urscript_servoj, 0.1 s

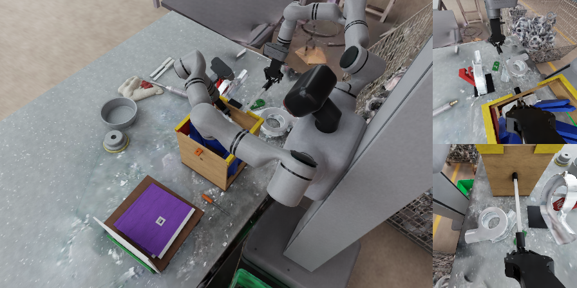R joints 34 48 -127 -76 -69 -75 98, 309 -346 141, 1 26 -97, 100 -4 0, 6. L joints -91 -95 117 35 82 93 -109, 352 -41 212, -21 -39 -90, -92 38 5, 6. Camera -27 595 1090, 31 -46 -83, -83 -56 0
servoj([0.6015, 0.8363, -2.2200, -1.3277, -1.2083, -1.3063, 1.7053]) # right
rq_move(229) # right
servoj([-1.5802, -1.6667, 2.0340, 0.6136, 1.4245, 1.6189, -1.9036]) # left
rq_move(233) # left

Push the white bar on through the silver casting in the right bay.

servoj([0.6019, 0.8365, -2.2203, -1.3277, -1.2087, -1.3063, 1.7061]) # right
rq_move(230) # right
servoj([-1.6149, -1.6895, 2.0324, 0.5161, 1.4158, 1.6353, -1.8548]) # left
rq_move(255) # left
